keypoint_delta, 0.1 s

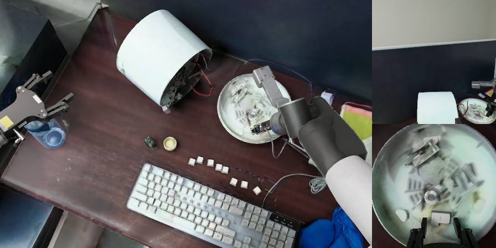R 218 1061 387, -7 97 25, 96 0 30, 45. L -266 764 364, 71 12 70, 70 1 -71, 65. Camera 1089, 0 94 35, 100 0 0

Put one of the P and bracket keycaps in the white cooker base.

R499472488503499501494500499 L500500500503500497497500503
